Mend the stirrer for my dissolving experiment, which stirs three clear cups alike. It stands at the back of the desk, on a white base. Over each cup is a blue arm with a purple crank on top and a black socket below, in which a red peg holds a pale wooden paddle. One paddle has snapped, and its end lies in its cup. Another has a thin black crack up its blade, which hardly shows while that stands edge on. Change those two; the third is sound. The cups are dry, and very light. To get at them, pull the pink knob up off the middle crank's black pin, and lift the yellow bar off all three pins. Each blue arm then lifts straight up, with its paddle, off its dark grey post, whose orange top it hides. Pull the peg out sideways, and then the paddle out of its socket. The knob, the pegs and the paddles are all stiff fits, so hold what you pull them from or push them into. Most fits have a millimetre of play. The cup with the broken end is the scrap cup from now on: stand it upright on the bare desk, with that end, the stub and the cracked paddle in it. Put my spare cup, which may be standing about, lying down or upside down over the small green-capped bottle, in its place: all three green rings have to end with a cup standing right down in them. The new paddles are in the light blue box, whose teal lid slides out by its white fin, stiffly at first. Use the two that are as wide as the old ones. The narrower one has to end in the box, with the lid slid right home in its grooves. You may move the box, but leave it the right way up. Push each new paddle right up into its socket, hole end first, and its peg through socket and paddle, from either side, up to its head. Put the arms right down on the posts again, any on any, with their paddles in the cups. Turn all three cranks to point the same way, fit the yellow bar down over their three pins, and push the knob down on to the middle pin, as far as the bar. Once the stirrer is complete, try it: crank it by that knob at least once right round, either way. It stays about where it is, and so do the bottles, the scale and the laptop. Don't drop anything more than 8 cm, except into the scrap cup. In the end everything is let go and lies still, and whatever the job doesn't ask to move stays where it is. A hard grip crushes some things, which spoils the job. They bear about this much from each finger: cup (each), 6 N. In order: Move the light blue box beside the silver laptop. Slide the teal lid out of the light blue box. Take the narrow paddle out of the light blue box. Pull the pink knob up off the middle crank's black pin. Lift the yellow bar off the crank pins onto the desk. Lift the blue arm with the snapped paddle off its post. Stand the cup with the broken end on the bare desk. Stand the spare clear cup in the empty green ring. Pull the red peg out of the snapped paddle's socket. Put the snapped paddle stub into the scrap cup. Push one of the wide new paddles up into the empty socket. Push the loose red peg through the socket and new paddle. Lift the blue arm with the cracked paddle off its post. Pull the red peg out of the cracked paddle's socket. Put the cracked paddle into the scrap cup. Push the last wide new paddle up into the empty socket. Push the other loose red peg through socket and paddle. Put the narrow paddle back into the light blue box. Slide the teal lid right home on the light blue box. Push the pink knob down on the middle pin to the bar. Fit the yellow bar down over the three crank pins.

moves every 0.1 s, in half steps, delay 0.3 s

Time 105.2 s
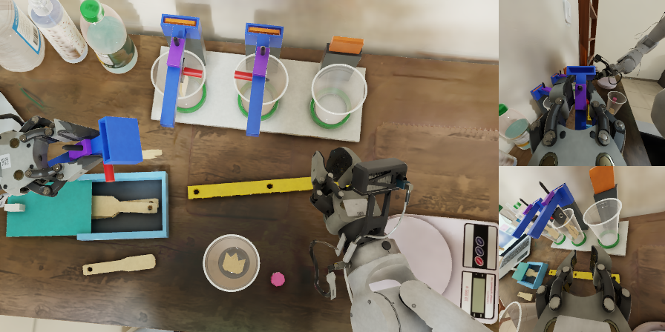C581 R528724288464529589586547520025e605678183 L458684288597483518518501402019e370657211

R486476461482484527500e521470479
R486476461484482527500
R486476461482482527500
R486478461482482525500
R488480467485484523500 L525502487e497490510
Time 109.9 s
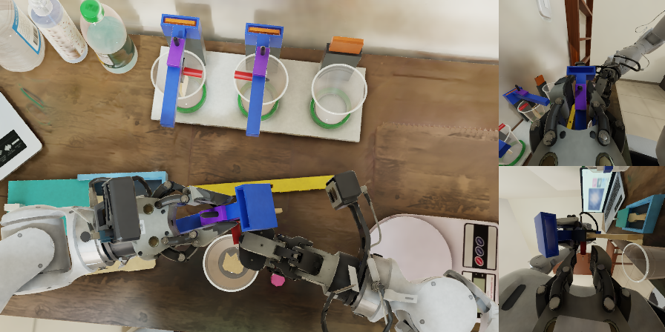C581 R498699258407498535498600500025e608675182 L497687268597483518518501402019e377670210

R500500500500500500492
R500500500500500500492
R500500500500500500492
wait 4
R500500494
R501500488
R501500486
R501502486
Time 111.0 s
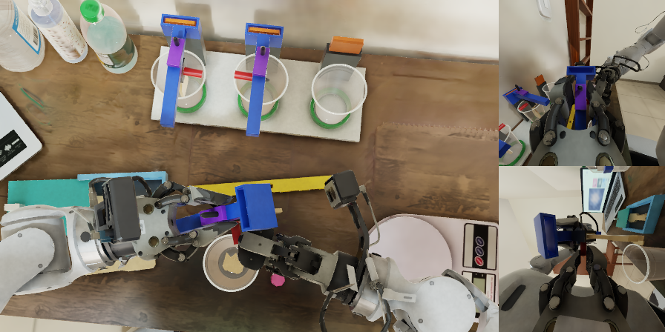C581 R498699258407498536498600500009e608675181 L497687268597483518518501402019e377670210

R501502484
R501500484
R501500490
R500500494
hold
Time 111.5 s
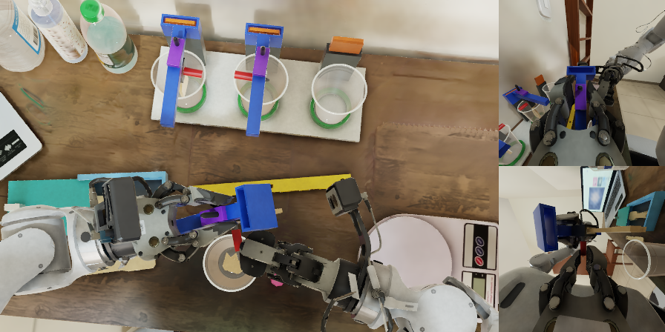C581 R498699255407498536498600500009e609674180 L497687268597483518518501402019e377670210

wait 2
R503502482
R504502468
R506502462
R506504464
R511514479505494488492 L488486525
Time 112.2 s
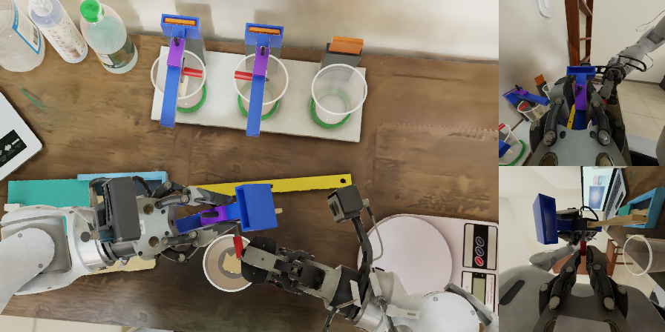C581 R499699252407498536498600500009e610672179 L497687268597483518519501402019e377669210

R514522493511488481492 L477474551
R514516505513490483492 L477474553
R515518511513490483492 L479476551
R515524511515486479492 L477474557
R515520515513490481492 L477474553
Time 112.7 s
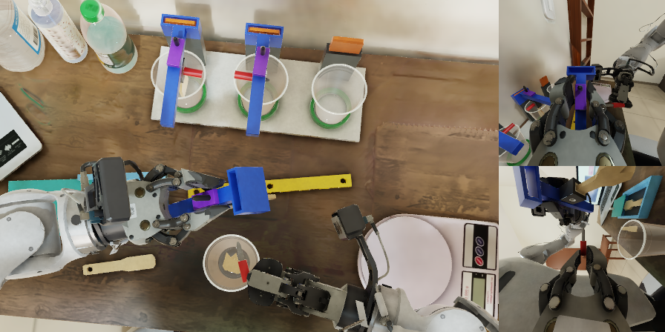C581 R501703247405505530507600506009e613668178 L494683275597483518519500402019e377668213

R517520515515490479492 L488486525
R521526511520484473492 L498498506
R523528515522482471492
R523528517522484471492
R521528517522484473492
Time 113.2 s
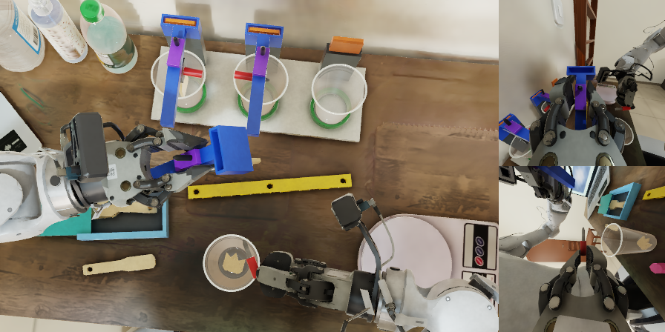C581 R505709248404521519525594521009e614667182 L490679283597483518519501402019e376667216

R519528515520482473492
R519528515520482473492
R519528515522484473492
R519528515520484471492
R519528513520482473492e491512514
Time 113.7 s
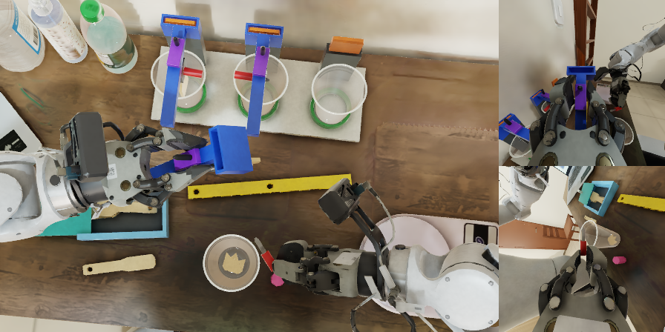C581 R511718250410543509542579544009e614667187 L490679284597483518519501402019e376667216

R517524513522482473492e491512514
R517526515520484473492
R515524513520482473492
R515526513520482473492
R515526511520482473492
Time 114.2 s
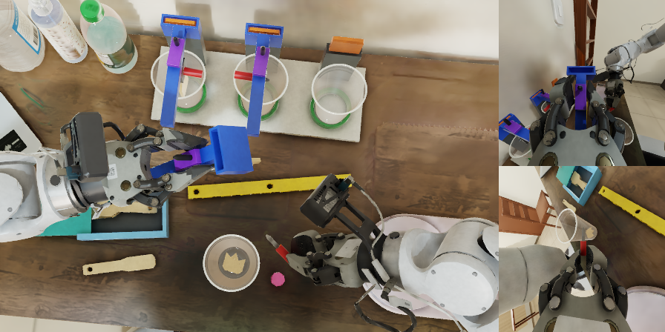C581 R517726253424564505552557564009e612668191 L490679283597483518519501402019e377667216

R515526511520482473492
R515526511520482475492
R515526511520482475492
R515526511520482473492
R513526511520482473492
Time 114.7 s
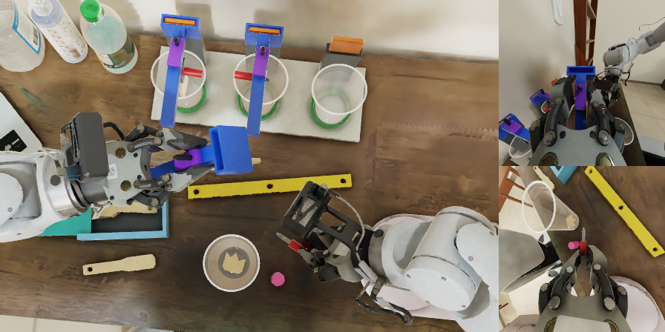C581 R522734256441581507551530581009e611670195 L490679283597483518519501402019e377667216

R512528509517482477492
R510530507515484479492
R508530504511490485492
R502526502504496494492
R500524502502498498492e490514493
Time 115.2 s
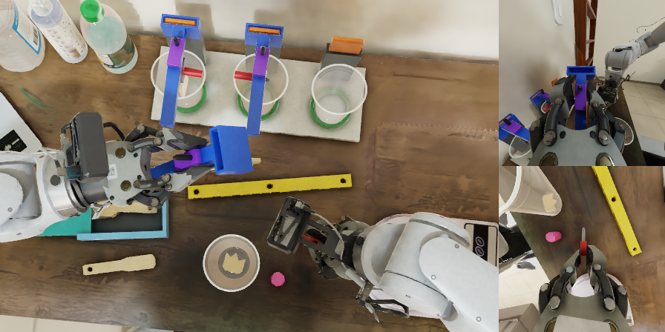C581 R527742259461591514541503591009e609672198 L490679283597483518519501402019e377667216

R500522498e490514493
R498516498
R500512502
R500512502
R498512498
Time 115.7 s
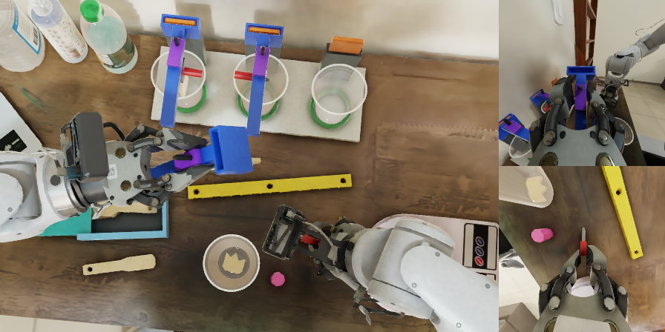C581 R527747259463592516539500592009e607674198 L490679283597483518519501402019e377667216

R498514498
R498512498
R500506498
hold
R500502500500500500516
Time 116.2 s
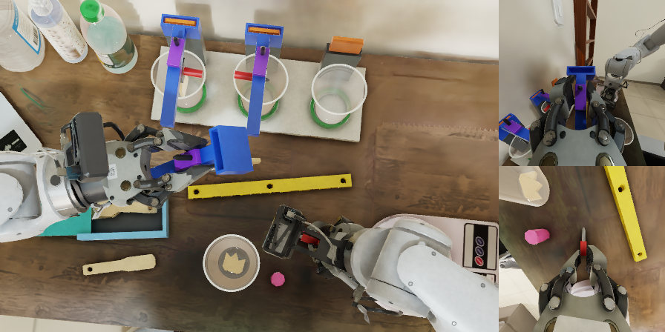C581 R527750259463592516539500592009e606675198 L490679283597483518519501402019e377667216

R498502500500500500516
R500502500498500500512
hold
hold
hold
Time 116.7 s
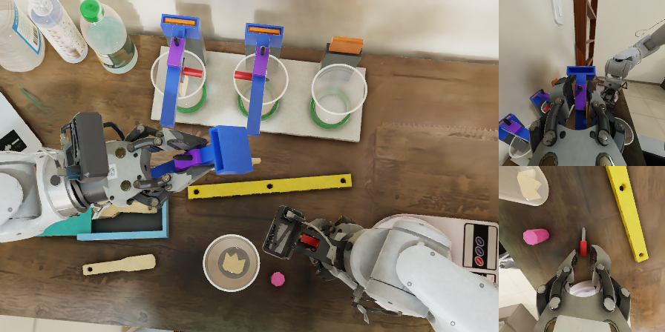C581 R527750259463592515539500592024e606675198 L490679283597483518519501402019e377667216

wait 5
R500468500500502502505 L498498496493500490490
R500438500500502506505 L498496492485500479490
R504442504504502506500 L498502492485500481490
R510444503501506516500 L498502492483500479490
R508434496496510530500 L497498490477498475490
R514458499499508518500 L498502492485498483490
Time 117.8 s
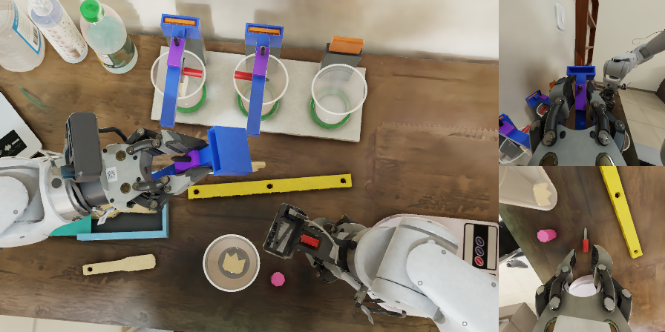C581 R527742259460590516540502592028e609672196 L490679282595474519518492402019e378669215

R516460497499508518500 L499502490485500483490
R506442494496510530500 L497498490479500475490
R516434499496512532500 L497500486476498471490
R516436497496512534500 L497500488476498471490
R516440497496512532500e520456461 L497500488474500468490
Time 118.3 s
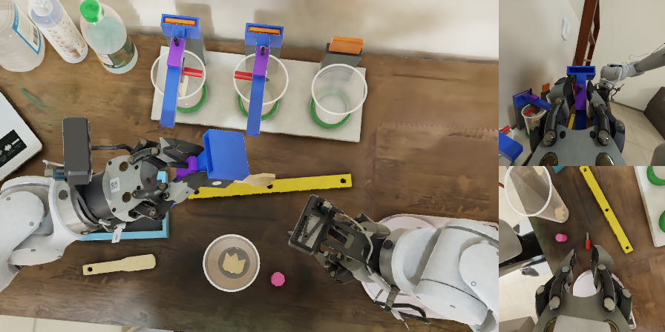C581 R528727259440578518545515588028e615663190 L489678280588459525515473405019e382674211

R514442495494512532500e516458465 L497500488474498468490
R510440495494512534500 L497502486476498471490
R512442497494512534500 L497500486476500471490
R510444499494512534500 L497500488476498471490
R510446499494512532500 L497500488476498471490e515512491
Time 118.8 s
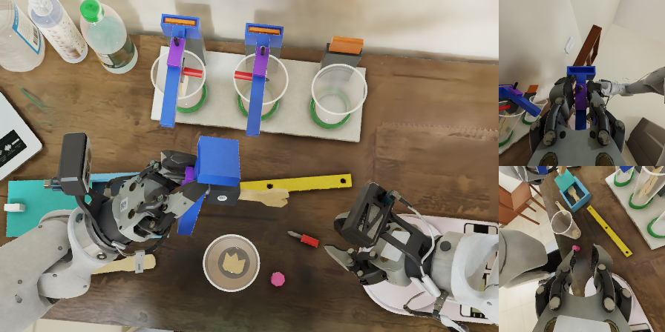C581 R529709259420555522546533582028e621651182 L488677277573443537505450414019e387680206

R508446498494510532500 L497500488476500471490e514510493
R506446500494510534500 L499500486476500471490
R502446502492512534500 L497498486476498471490
R498448502492512534500 L497498484476500469490
R490448503494512534500 L498500492487500481490
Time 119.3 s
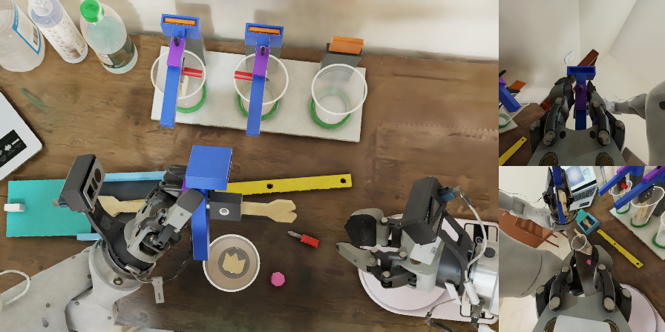C581 R530693259408527529539551576028e623643179 L487677275556435552490433427019e392683203

R484448503494512534500 L502502496e495498516
R478454503494510532500 Le489492523
R476464503494506526500
R478472505495506522500
R486484503497504514500
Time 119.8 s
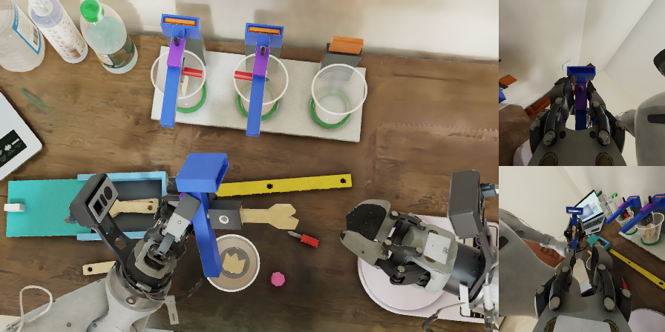C581 R527678261408500539530565570028e623641178 L487677273546433559480428434019e394685201

R482496499498502506500 Le491494517
R480500499498502504500 Le489492521
R480500497
R482502499e492528496
R484502499500500504500e492526496
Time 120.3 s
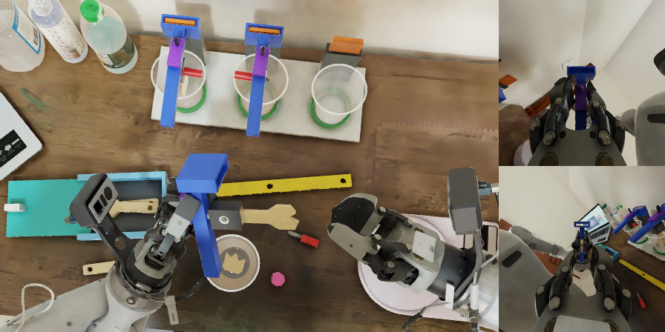C581 R523674263410491543525570567028e622646178 L487677272547434558480428434019e394685203

R486500499
R488502499 Le491492521
R488500499 Le491492523
R490500497
R494500498
